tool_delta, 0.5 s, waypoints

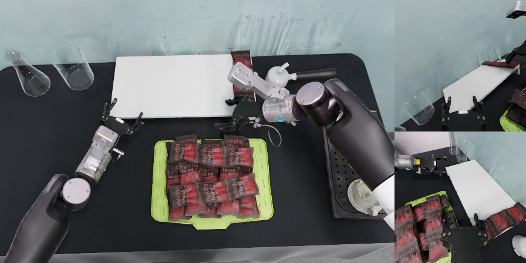R 58 748 412, -70 65 29, 39 1 92, 69. L -207 751 428, 34 12 93, 86 36 -36, 69. Camera 862, -2 90 44, 100 2 0

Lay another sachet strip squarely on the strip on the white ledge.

R500408501527500476501
